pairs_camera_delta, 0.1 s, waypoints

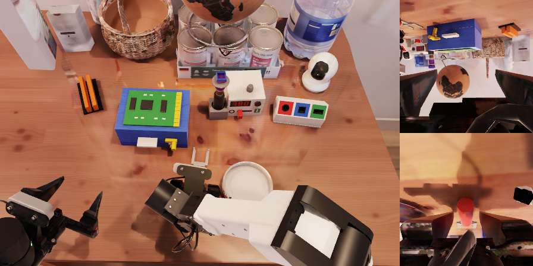R -9 134 805, 8 -19 98, -99 -13 6, 42. L -246 115 655, 31 -59 74, -94 -33 13, 87. Camera 778, 1 -49 -87

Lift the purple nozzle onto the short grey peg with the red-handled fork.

R: position x=-1 y=-2 z=+1 rotation rx=+0.7 ry=+0.0 rz=-0.1 grip=+1
